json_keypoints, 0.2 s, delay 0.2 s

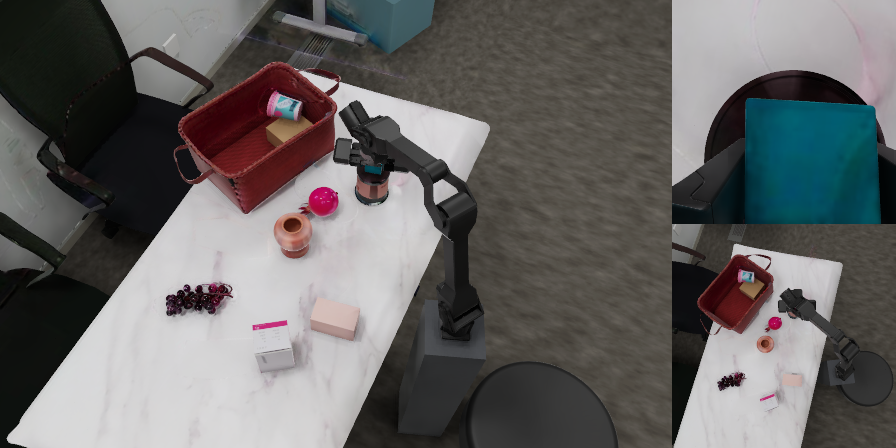R 219 -378 131, -4 -46 -89, -100 9 0, 38. Camera 229 579 1298, 5 -55 -84, -100 -9 0
{"arm": {"points": [224.2, -322.7, 236.9, 247.8, -380.7, 130.5, 190.0, -375.3, 130.5]}}

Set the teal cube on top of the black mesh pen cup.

{"arm": {"points": [224.7, -322.6, 230.2, 267.6, -382.4, 123.7, 171.2, -373.3, 123.8]}}
